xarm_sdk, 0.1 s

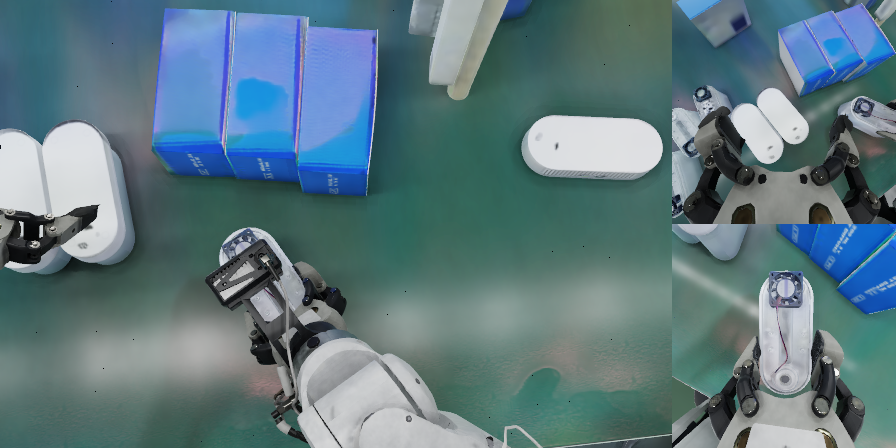R 295 110 77, 42 48 -77, 74 -67 -1, 70. L 352 357 197, 78 -19 -60, -24 -97 0, 120. Camera 220 30 913, 20 4 -98, 20 -98 0
right.set_servo_cartesian([295.4, 110.4, 77.2, -179.5, -39.8, 47.8])
right.set_gripper_position(494)
left.set_servo_cartesian([352.2, 356.8, 197.5, -179.8, -53.2, -14.1])
left.set_gripper_position(850)

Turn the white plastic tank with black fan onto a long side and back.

right.set_servo_cartesian([295.3, 110.2, 70.9, -179.9, -39.9, 47.9])
right.set_gripper_position(203)
